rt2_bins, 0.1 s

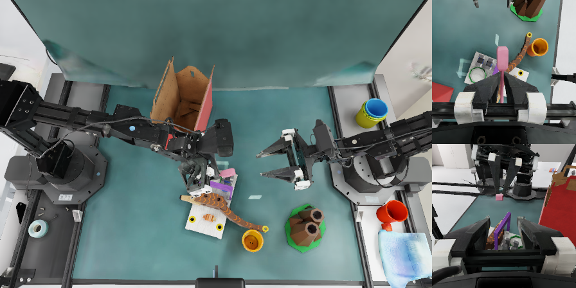R -46 -117 227, -15 98 -10, 99 16 1, 42. L -73 7 223, -9 -52 -85, -98 -9 15, 4. Camera -304 -1 906, 42 1 -91, 0 -100 -1

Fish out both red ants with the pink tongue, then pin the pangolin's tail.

0 127 130 128 128 128 128 91 128 128 128 128 128 128 255
